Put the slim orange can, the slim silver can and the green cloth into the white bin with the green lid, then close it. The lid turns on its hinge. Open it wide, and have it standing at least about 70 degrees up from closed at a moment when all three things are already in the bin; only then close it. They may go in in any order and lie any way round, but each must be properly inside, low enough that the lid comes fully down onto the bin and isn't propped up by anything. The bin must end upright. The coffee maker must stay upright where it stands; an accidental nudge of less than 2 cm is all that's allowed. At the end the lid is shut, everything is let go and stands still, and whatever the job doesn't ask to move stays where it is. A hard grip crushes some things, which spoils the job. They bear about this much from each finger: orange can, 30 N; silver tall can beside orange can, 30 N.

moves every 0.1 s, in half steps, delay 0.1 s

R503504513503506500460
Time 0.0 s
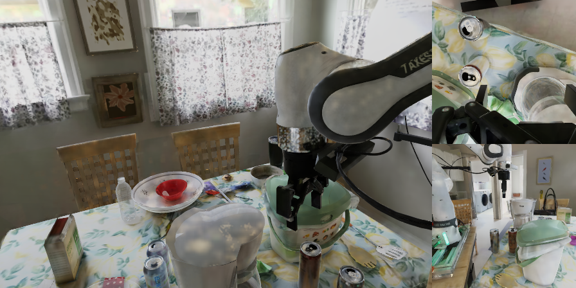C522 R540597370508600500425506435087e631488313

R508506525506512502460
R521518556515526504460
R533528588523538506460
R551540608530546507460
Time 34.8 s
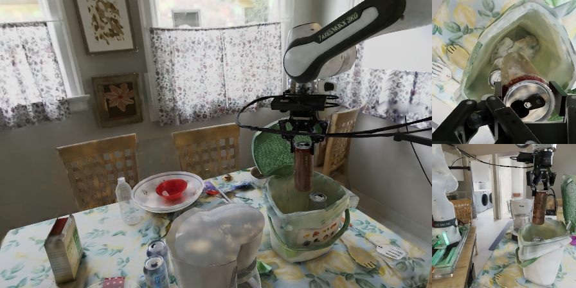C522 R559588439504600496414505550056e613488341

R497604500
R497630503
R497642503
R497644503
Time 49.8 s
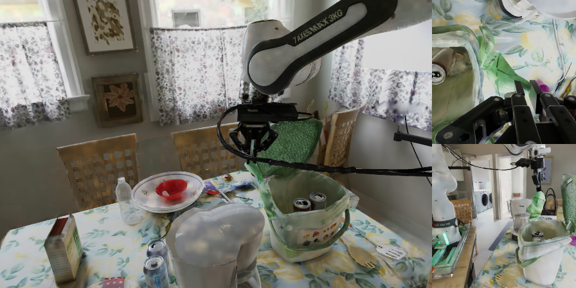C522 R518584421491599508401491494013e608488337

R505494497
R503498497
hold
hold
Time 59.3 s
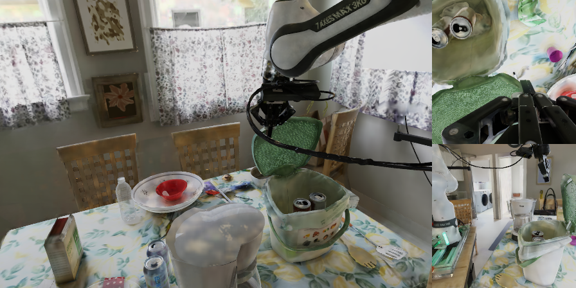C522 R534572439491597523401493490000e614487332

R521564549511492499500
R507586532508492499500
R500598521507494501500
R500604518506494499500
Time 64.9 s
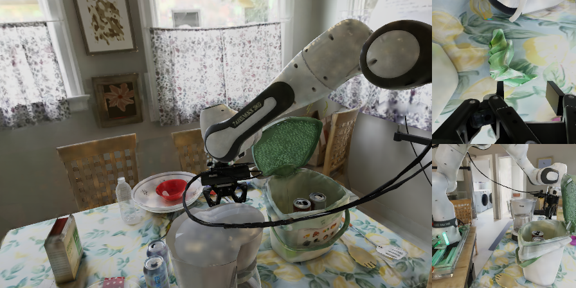C522 R500637433508599489400508497052e580517375

R476516504490502499500
R484502494491500498500
R489496488493498499500
R492496485493498499500
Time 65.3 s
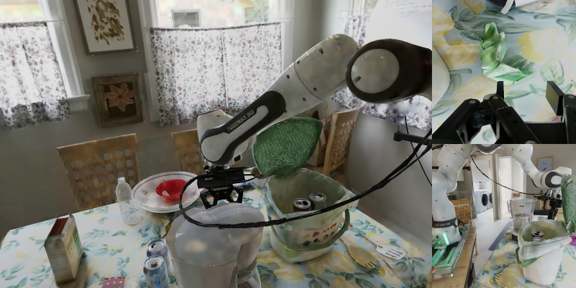C522 R498641436508599487400508499052e578523379

R493496484493498499500
R494498482493498499500
R493498486494498498500
R495500491
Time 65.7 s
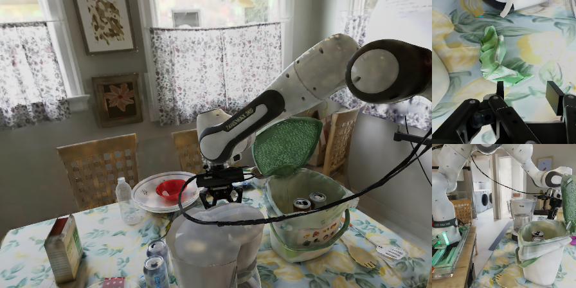C522 R497640435508599485400508498052e577523378

hold
hold
R502502504
R503500505
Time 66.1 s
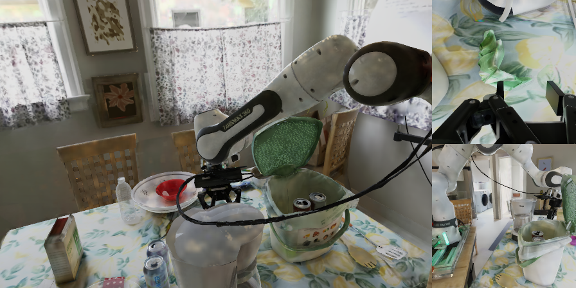C522 R497641434509598484400509497052e576523378

R503500503
hold
hold
hold
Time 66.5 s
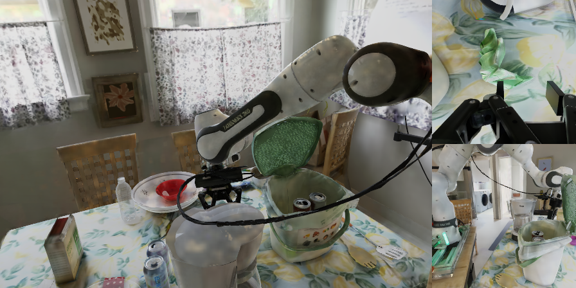C522 R497641435509598484400509498052e576524378

R503506497497502487500
R504512495492504475500
R503520497489506460500
R497528503490508453500
R501536506492508447500
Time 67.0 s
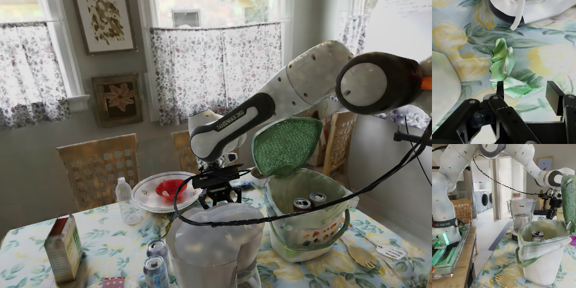C522 R499640432521595477402521497052e572530379

R501540511495508449500
R503538515498508459500
R510530516504508467500
R517510520507510472500
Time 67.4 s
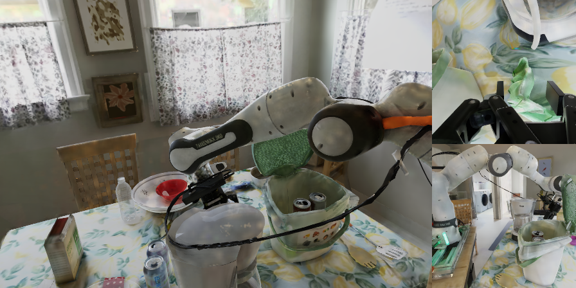C522 R503647426545584468411545494052e561550379

R517492520508508481500
R516494518507506488500e494538498
R509500521511506493500e497520500
R507502519509504495500
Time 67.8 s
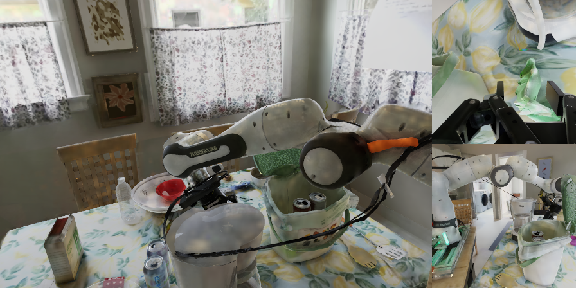C522 R504646426551580467415552495052e558561378

R507502516509504495500
R507502516508504496500
R507504514507502495500
R505504509
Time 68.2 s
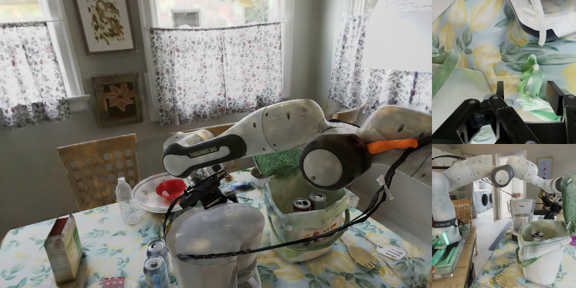C522 R504646427551580469416554498052e558562378

R503504505
hold
hold
R497498497
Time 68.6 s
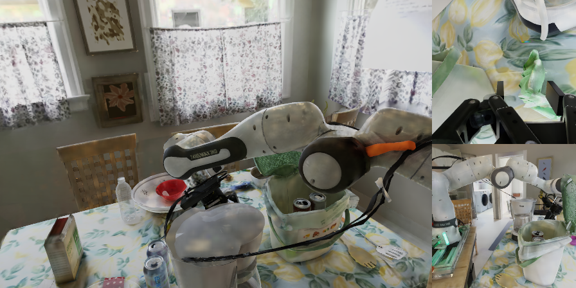C522 R505647428552580470416555499052e558563378

R497496497
Re502490501
Re502490501
Re503488503
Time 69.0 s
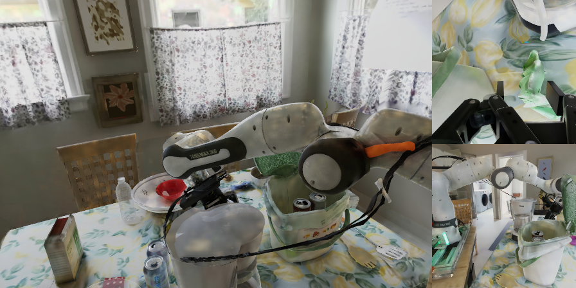C522 R505646428552580470416555499052e558564378

Re503488503
Re503488503
Re503488503
Re503486503
Re503486503
R498502509492482509522e503484503
R494504516486464517522e505480504
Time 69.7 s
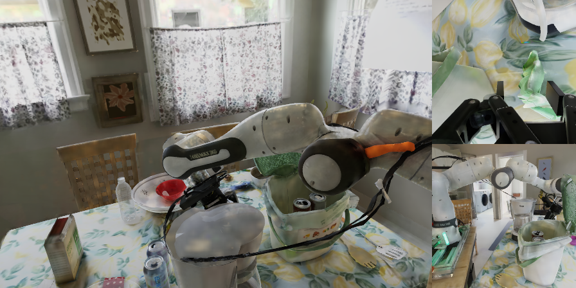C522 R505647428552580470416555498053e558564378

R493506528479446525519
R490508534474434531509
R490506536470428532500
R493504536470426532500e517450511
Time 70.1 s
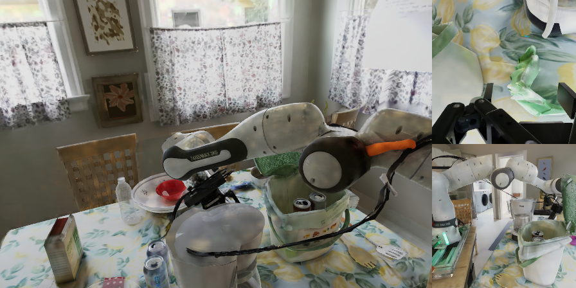C522 R503648431551582475415544472074e558563378

R493502536470424532500
R492502535470422532500
R497510529472426531500
R498520524474432528500
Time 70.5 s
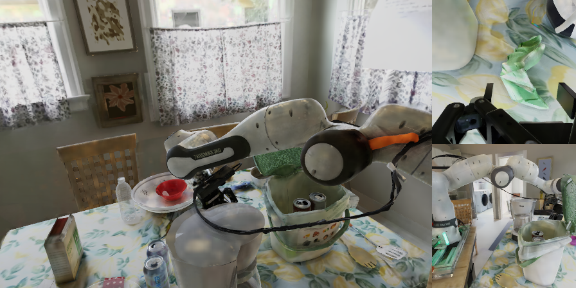C522 R501650437546587479426524437074e560561380

R504536517478444523500
R508550509482452521500
R514554502487464515500
R519554495493474512500
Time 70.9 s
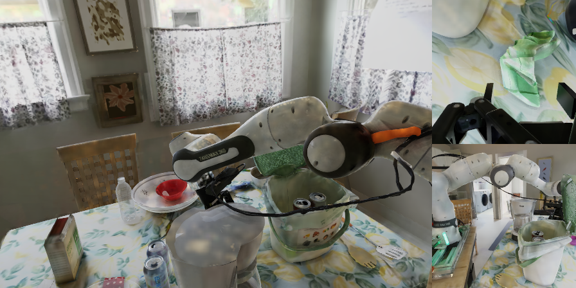C522 R501655440541589481444508418074e562560382

R523548491496484507500
R525542489499490504500
R527538486500494503500
R529538488500494503500
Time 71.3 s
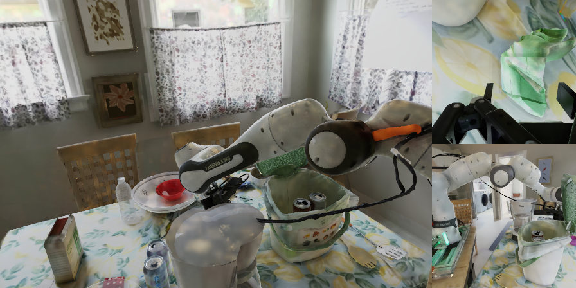C522 R503665439540590481449504414074e563559384

R525530489
R522522492
R517508496
R513500497
